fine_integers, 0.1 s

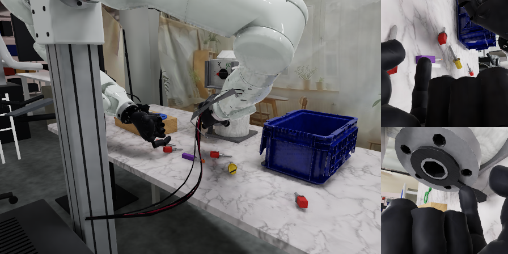R 479 -92 108, 82 4 -56, 5 -100 0, 25, tips -15 -140 196, -4 -166 190, -30 -138 94, -13 -136 83, 2 -128 80. L 313 22 62, 80 -19 -58, -21 -98 2, 24, tips -32 151 184, -21 172 180, -29 139 86, -18 136 76, 1 130 70. Camera -291 -662 371, 70 65 -29, 68 -73 0
47933,-9212,10809,-27602,-682,-14571,2486,-1528,-13976,19630,-412,-16614,18954,-2977,-13756,9444,-1331,-13640,8254,184,-12841,8010,31338,2233,6194,26732,-2734,13813,2367,-3164,15097,18437,-2088,17154,18003,-2899,13903,8562,-1795,13600,7576,93,13024,6964

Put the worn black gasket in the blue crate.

47099,-5833,8180,-27618,-748,-14434,2829,-1471,-14034,19600,-375,-16540,18906,-2977,-13756,9444,-1331,-13640,8254,184,-12841,8010,33618,5217,7217,28265,886,12172,2710,-3087,15155,18405,-2038,17067,17955,-2899,13903,8561,-1795,13600,7576,93,13024,6963
